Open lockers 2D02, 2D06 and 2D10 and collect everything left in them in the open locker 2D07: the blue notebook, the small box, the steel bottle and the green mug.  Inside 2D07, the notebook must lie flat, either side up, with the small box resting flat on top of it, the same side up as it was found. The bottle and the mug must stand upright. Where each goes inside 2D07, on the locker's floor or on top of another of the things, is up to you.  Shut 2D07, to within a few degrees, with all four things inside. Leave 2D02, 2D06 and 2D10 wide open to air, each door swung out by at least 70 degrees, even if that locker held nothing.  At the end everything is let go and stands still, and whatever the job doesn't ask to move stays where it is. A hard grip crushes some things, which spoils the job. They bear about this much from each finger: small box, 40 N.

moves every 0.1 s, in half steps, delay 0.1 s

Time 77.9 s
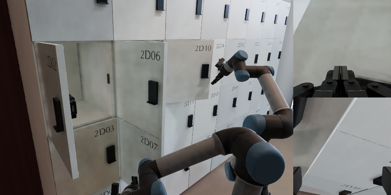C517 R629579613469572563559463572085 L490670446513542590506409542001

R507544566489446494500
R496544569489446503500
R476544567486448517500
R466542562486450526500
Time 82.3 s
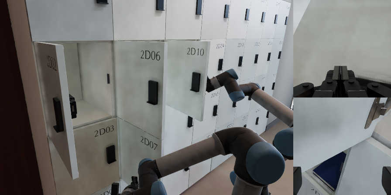C517 R572589564419551527522483596085 L490670446513542590506409542001

R537418602503560528500
R537418599502560533500
R536420589500554537500
R533424583500550537500
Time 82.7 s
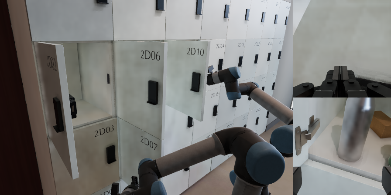C517 R579575583428536559559488580085 L490670446513542590506409542001

R524440561500536528500
R517456542499526521500
R507476518500512511500
R501488507500504506500
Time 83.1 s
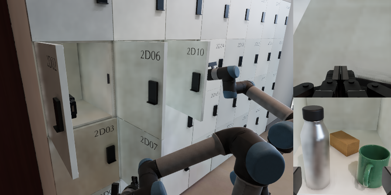C517 R584565593437525574576499565085 L490670446513542590506409542001

R497496500
hold
hold
hold
